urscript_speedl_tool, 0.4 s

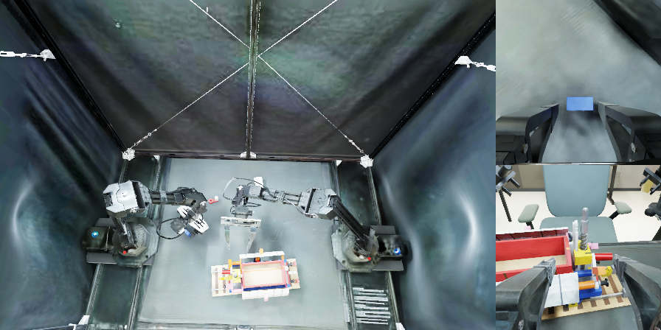R -9 1054 185, -7 13 -99, -100 -3 6, 61. L -229 1217 283, -34 86 -39, -75 1 66, 47. Camera 1235, 2 89 45, 100 -2 0

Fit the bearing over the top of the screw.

speedl(in_tool([0.000, 0.000, 0.000, 0.00, 0.00, 0.00]), a=5) # right
rq_move(4) # right
speedl(in_tool([-0.002, -0.001, -0.005, 0.02, -0.02, 0.00]), a=5) # left
rq_move(255) # left
